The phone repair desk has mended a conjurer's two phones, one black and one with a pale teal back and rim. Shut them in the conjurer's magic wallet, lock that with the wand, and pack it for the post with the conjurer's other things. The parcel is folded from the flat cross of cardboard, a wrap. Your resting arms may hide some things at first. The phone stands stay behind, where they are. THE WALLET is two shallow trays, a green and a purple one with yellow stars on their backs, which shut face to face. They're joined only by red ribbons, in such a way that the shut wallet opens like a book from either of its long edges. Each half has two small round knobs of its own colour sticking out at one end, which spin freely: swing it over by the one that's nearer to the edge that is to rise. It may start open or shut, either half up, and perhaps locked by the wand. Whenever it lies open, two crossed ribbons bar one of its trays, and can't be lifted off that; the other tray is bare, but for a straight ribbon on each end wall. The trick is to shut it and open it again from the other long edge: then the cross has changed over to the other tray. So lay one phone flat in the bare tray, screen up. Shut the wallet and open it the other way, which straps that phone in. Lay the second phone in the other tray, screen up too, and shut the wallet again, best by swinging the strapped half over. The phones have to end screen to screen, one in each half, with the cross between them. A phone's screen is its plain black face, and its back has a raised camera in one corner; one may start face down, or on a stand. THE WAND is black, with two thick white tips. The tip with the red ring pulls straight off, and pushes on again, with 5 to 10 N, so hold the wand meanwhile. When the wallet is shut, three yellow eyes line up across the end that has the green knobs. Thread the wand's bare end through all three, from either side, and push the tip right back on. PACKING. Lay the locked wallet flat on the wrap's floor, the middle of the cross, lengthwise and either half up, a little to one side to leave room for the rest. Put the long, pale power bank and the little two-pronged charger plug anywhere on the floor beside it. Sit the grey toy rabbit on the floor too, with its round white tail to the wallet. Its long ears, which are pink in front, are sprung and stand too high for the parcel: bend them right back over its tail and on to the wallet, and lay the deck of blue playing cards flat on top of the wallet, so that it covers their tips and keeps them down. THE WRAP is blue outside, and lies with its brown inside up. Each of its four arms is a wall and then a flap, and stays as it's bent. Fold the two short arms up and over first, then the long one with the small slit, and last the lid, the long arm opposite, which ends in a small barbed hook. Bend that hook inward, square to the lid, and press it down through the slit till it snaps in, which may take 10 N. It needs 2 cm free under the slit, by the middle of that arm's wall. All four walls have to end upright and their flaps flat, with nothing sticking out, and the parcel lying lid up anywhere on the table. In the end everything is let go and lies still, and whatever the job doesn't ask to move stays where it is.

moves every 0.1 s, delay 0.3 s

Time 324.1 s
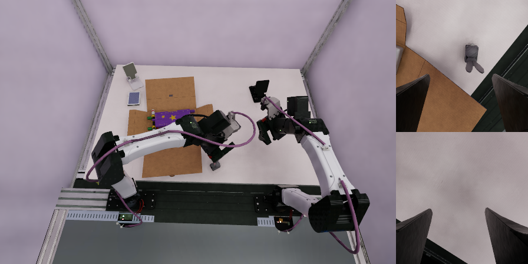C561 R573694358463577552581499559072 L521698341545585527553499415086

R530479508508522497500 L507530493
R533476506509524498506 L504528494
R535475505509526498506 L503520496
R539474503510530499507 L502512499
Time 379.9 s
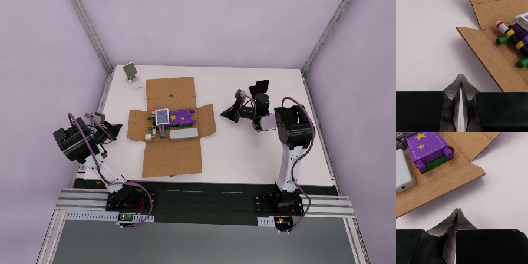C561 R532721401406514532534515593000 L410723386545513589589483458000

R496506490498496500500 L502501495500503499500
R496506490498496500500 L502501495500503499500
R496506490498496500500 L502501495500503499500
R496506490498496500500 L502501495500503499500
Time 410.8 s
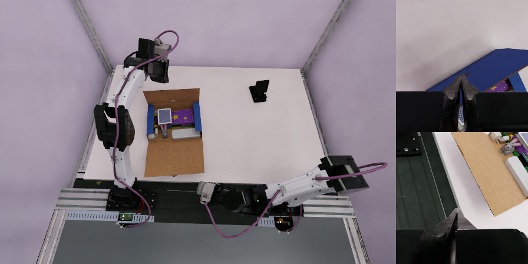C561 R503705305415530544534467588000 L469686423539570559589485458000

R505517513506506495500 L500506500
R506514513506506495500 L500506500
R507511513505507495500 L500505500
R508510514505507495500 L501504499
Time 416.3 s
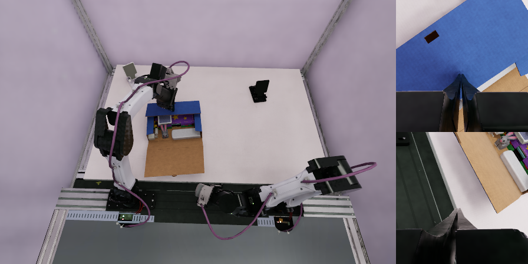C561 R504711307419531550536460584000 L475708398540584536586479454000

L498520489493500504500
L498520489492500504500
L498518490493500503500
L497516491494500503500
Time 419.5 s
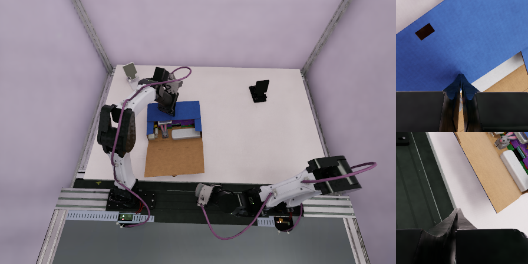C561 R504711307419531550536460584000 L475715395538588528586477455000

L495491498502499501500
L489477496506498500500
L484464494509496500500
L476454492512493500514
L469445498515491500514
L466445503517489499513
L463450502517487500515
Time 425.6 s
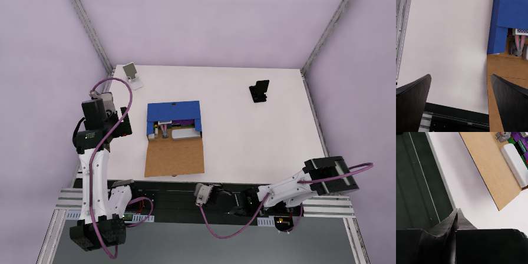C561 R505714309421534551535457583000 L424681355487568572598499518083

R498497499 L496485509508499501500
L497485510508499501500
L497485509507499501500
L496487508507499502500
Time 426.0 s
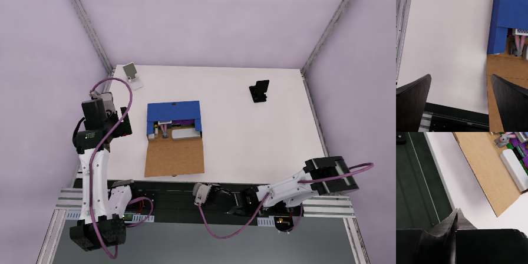C561 R502711308420532551537459583000 L424681355487568572598499518083

L496487508506499502500
L497487508506499502500
R492501504500502500500 L497487507506499501500
R485502509500504498500 L497487507506499501500
R479502514500506498500 L498487507506500501500
R478500519500507499500 L497487507506499501500
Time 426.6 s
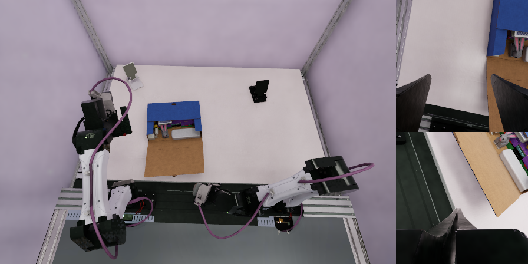C561 R502711308420532551537459583000 L424681356487567573598499518083

R484495519499506501500 L497487507506499501500
R489490518499506503500 L496487507506499502500
R494481517499505507500 L497487507506499501500
R495475516499505508500 L497487507506499501500
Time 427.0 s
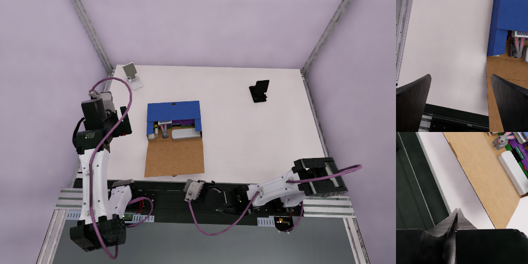C561 R496712313424534556540457581000 L424681356487567573598499519083

R498468519499505510500 L497487507506499501500
R497458520499506513500 L496487507506499502500
R498452525500507515500 L496487507506499502500
R498452528500508515500 L497488507506499501500
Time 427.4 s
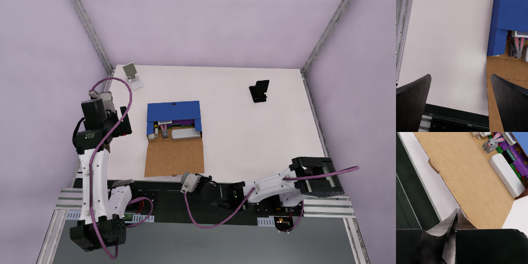C561 R494710317426532560546459579000 L424681356487567573598499519083

R499455529501509514500 L497489506505499501500
R499457531501509513500 L497489506505499501500
R499458533501509512500 L497489505505499501500
R499458535501510512500 L497489505505499501500
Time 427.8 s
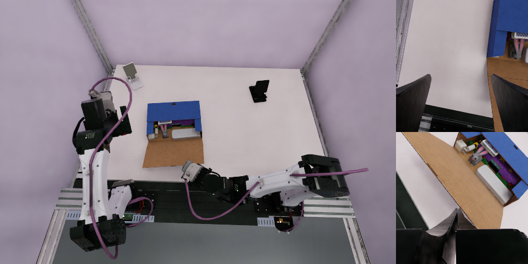C561 R493700323427525564555464576000 L424680356487567573598499518083

R499460536502510511500 L497489505505499501500
R499464536502510510500 L497489505505499501500
R499469537502510508500 L497489505505499501500
R498473539502510507500 L497490505504499501500
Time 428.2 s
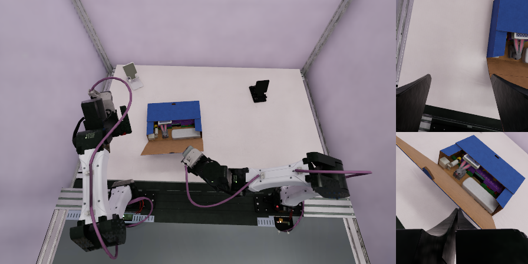C561 R492690333432518571565470570000 L424680356487566574598499519083

R497476540502510506500 L498491504503500501500
R497478541502510505500 L499493503
R497481540502510504500 L500494502
R497484537502509504500 L500494502
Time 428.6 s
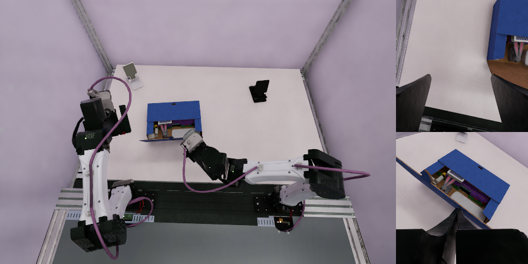C561 R492681346439512579575474561000 L423679357486565575598499519083

R498488529502507503500 L500494502
R500490525502506502500 L500494502
R500492521502505502500 L500494502
R500492520501504502500 L500494502
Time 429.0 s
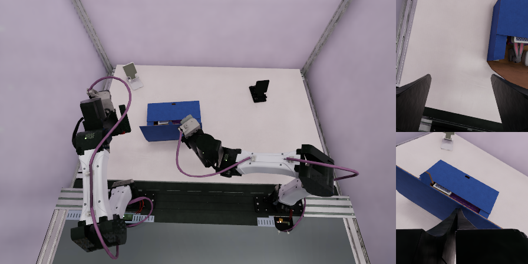C561 R490677356447509584581476554000 L423679357486564575598499519083

R500493518501504502500 L500494502
R500493516501503502500 L500494502
R501493512502502501500 L500494502
R501494512502502501500 L500495501
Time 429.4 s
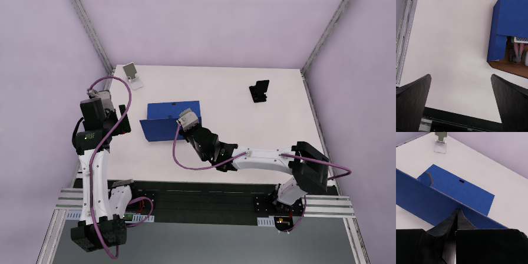C561 R490676362451508587584477550000 L423679357486564575598499519083

R501494512501502501500 L500497501
R501493514501503502500
R501494512501502501500
R501494509
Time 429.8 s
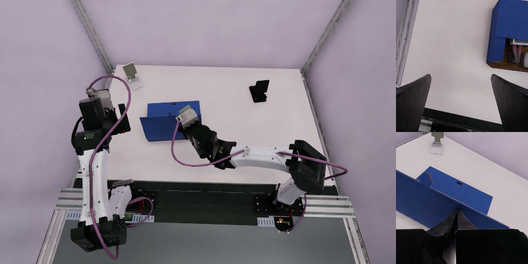C561 R490676365453508588585477548000 L423677358485563576598499519083

R501495506
R501496505
R501497504
R501497504
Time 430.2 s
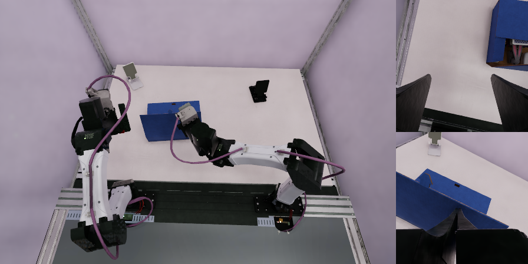C561 R490675368454508589586477546000 L423677358485563576598499519083

R501497504
R501497504
R501498504
R501497504
R501497503
R501498504
R501498503
R501497503
R501498503
R501498504
R501497503
R501498503
R501498503
R501498503
R501498503
R501498503
R501498503
R501498503
R500498501
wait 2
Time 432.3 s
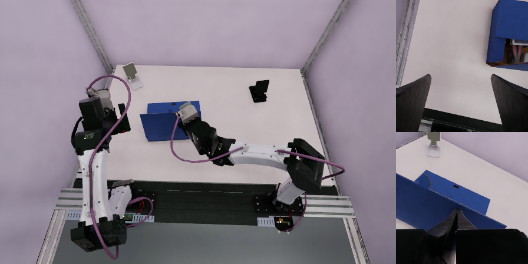C561 R490675369455507589586478546000 L423677358485563576598499519083

hold
R498499494501499501500
R497498488501498501500
R495489486500497502500
R493480484499497504500
R488463491497500508500
R484449498495502511500
R479449507492505515500
R476465513488507515500
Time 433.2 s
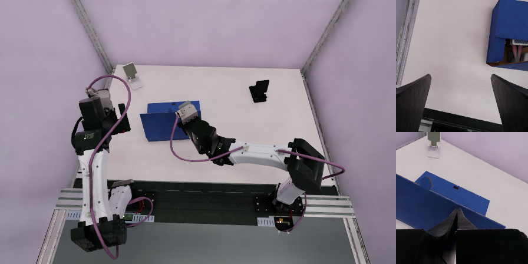C561 R489672369454507589586478546000 L423677358485563576598499519083

R476502513486507510500
R480528511485506504500
R487537508487505502500
R491529506490505502500
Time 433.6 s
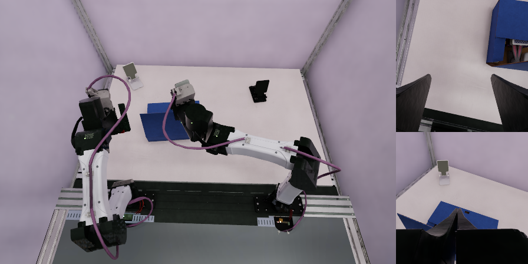C561 R481649371457499590590497543000 L423677358485563576598499519083

R494516503493504504500
R496510502494503505500
R497510501495503504500
R497513501495503503500
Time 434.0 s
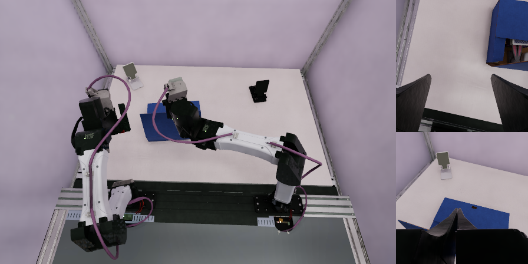C561 R477656375461507592592502539000 L423677358485563576598499519083

R495517501495503502500
R495517500496502501500
R497514499496502501500
R499510498497501500500
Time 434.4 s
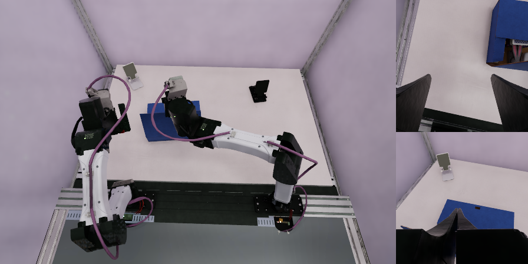C561 R475657377463507593593508536000 L423677358485563576598499519083

R500506497
R500506497
R500506497
R501507497
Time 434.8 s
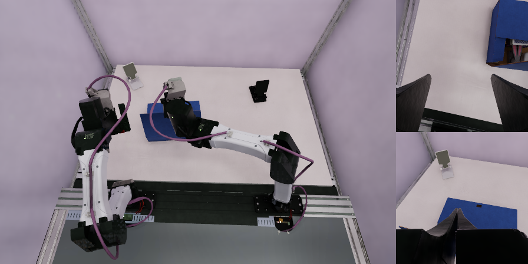C561 R474660377464509593593509535000 L423677358485563576598499519083

R501507497
R500507497
R500507497
R500507496
R500507496
R500507497
R500507496
R500507496
R500507496
R500507496
R500507497
R500506497
R500505497
R499504497
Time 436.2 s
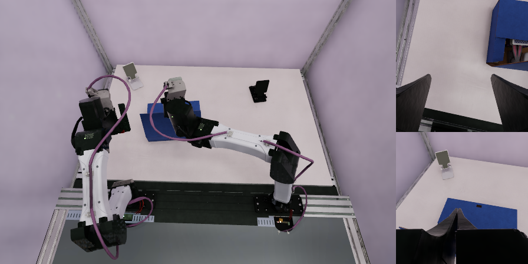C561 R474660377464509593593510535000 L423677358485563576598499519083

R499504497
R499504497
R499503497
R499503497
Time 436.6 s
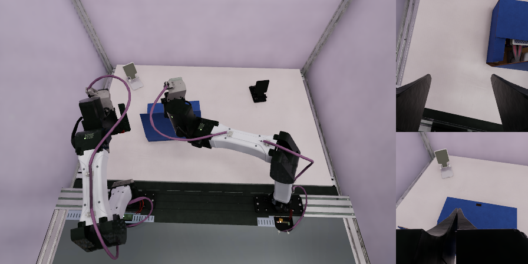C561 R475660377465510593593510534000 L423677358485563576598499519083

R500503498
R499506498
R499508498
R498514497498500497500
R498521498497500496500
R498526498497500495500
R498529499497500494500
R499528499497500494500
R499528500497500494500
R500528500497500494500
R501529500497500494500
